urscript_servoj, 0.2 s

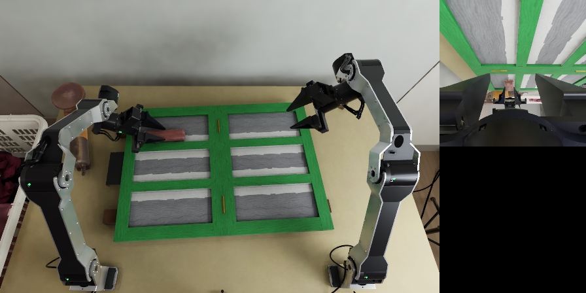R joints 2 129 120 -83 -46 -93, 428 -211 153, -4 70 -71, -100 -5 0, 60. L joints 2 125 88 -46 56 82, 421 198 70, 5 -82 -56, 100 6 0, 38. Camera -1 15 810, 45 -1 -89, 0 -100 1
servoj([0.0411, 2.2446, 2.0954, -1.4461, -0.8074, -1.6216]) # right
rq_move(82) # right
servoj([0.0384, 2.1884, 1.5439, -0.8090, 0.9717, 1.4396]) # left
rq_move(144) # left

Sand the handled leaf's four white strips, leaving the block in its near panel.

rq_move(80) # right
servoj([-0.0104, 2.1897, 1.5390, -0.7622, 0.9574, 1.3842]) # left
rq_move(255) # left
